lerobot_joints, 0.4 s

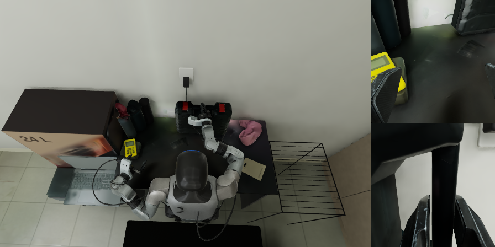R joints -64 -31 54 -9 -43 57 19, 440 -41 255, 98 19 3, -3 -1 100, 18. L joints 16 20 74 -37 -19 48 -84, 166 286 144, 89 -36 -26, -36 -93 6, 82. Camera -191 12 1146, 50 3 -87, 4 -100 -1
{"right_j1.pos": -64.1, "right_j2.pos": -31.4, "right_j3.pos": 53.5, "right_j4.pos": -9.5, "right_j5.pos": -43.0, "right_j6.pos": 57.5, "right_j7.pos": 19.0, "right_grip.pos": 22, "left_j1.pos": 16.4, "left_j2.pos": 20.0, "left_j3.pos": 73.7, "left_j4.pos": -37.5, "left_j5.pos": -19.0, "left_j6.pos": 47.6, "left_j7.pos": -83.8, "left_grip.pos": 100}

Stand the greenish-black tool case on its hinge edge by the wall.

{"right_j1.pos": -66.6, "right_j2.pos": -32.2, "right_j3.pos": 46.7, "right_j4.pos": 0.9, "right_j5.pos": -38.0, "right_j6.pos": 41.7, "right_j7.pos": 7.5, "right_grip.pos": 0, "left_j1.pos": 16.4, "left_j2.pos": 20.0, "left_j3.pos": 73.7, "left_j4.pos": -37.5, "left_j5.pos": -19.0, "left_j6.pos": 47.6, "left_j7.pos": -83.8, "left_grip.pos": 100}
